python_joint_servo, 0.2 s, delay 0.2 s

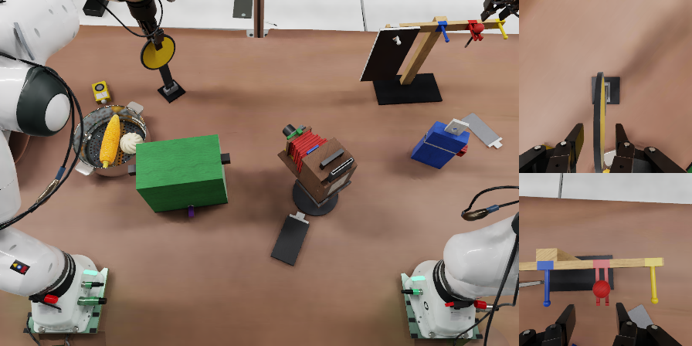R joints -5 12 -9 -90 8 115 -20, 676 -652 385, 23 4 -97, 10 -100 -2, 48. L joints -24 32 10 -77 -6 109 34, 687 330 251, 0 0 -100, -74 -67 0, 38. Camera -151 -7 1105, 42 0 -91, 2 -100 1
right.servo_j([-0.085, 0.212, -0.150, -1.579, 0.136, 1.999, -0.355])
right.gripper.move(0.048)
left.servo_j([-0.425, 0.562, 0.176, -1.339, -0.098, 1.898, 0.599])
left.gripper.move(0.038)

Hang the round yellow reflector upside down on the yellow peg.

right.servo_j([-0.083, 0.236, -0.155, -1.536, 0.123, 1.973, -0.349])
left.servo_j([-0.425, 0.562, 0.176, -1.341, -0.098, 1.899, 0.599])
left.gripper.move(0.000)
